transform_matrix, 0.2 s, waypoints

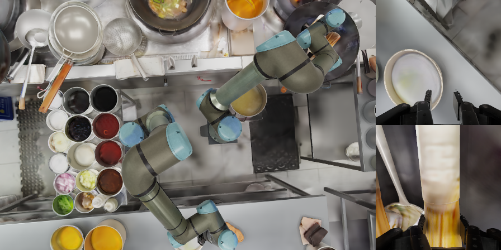R 486 -740 186, 12 -14 -98, 75 66 0, 48. L -491 -80 274, -21 22 -95, 67 -67 -31, 34. Camera -13 9 1470, 4 -4 -100, -6 -100 4
right matrix: -0.651 0.749 0.124 0.486 0.736 0.663 -0.137 -0.740 -0.185 0.003 -0.983 0.186; gripper: 0.048
left matrix: 0.708 0.674 -0.213 -0.491 0.707 -0.671 0.224 -0.080 0.008 -0.309 -0.951 0.274; gripper: 0.034

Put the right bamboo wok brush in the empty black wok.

right matrix: -0.652 0.748 0.125 0.486 0.735 0.664 -0.136 -0.741 -0.185 0.003 -0.983 0.185; gripper: 0.068
left matrix: 0.704 0.679 -0.206 -0.491 0.710 -0.670 0.218 -0.081 0.010 -0.300 -0.954 0.275
